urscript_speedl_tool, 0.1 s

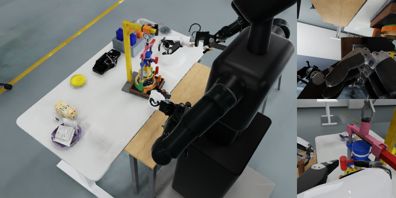R 69 865 1005, -78 25 -57, -59 -2 81, 26, tips -15 120 192, -16 174 200, -26 128 150, -48 134 143, -69 139 137. L 85 979 825, 47 24 85, -88 20 43, 19, tips 57 136 191, 60 178 200, 60 135 146, 80 139 136, 101 145 128. Camera 1143, 0 78 62, 100 0 0

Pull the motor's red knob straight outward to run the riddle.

speedl(in_tool([-0.019, -0.010, 0.013, 0.01, 0.02, 0.02]), a=5) # right
rq_move(174) # right
set_thumb([0.000, 0.000, 0.000]) # right
set_index([0.000, 0.000, 0.000]) # right
set_middle([0.000, 0.000, 0.000]) # right
set_ring([0.000, 0.000, 0.000]) # right
set_little([0.000, 0.000, 0.000]) # right
speedl(in_tool([0.000, 0.000, 0.000, 0.00, 0.00, 0.00]), a=5) # left
rq_move(255) # left
set_thumb([0.000, 0.000, 0.000]) # left
set_index([0.000, 0.000, 0.000]) # left
set_middle([0.000, 0.000, 0.000]) # left
set_ring([0.000, 0.000, 0.000]) # left
set_little([0.000, 0.000, 0.000]) # left
